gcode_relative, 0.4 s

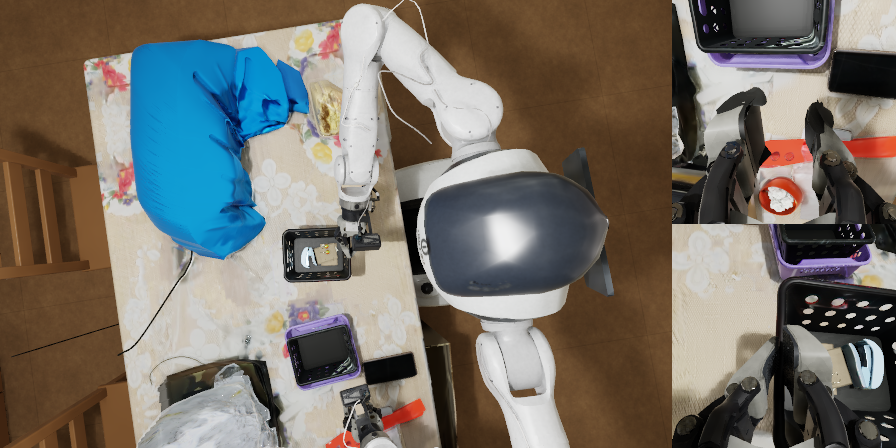R 276 5 181, 18 86 -47, 98 -10 19, 3. L 323 389 217, 21 -33 -92, -98 -10 -19, 28. Camera 304 -39 1348, 0 -4 -100, -99 15 0

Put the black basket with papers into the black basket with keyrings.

T1 G91 G1 X16.2 Y44.2 Z6.8 A0.0 B0.4 C1.7 S0.0
T2 G91 G1 X1.9 Y11.2 Z5.2 A-0.1 B0.0 C-0.1 S27.6
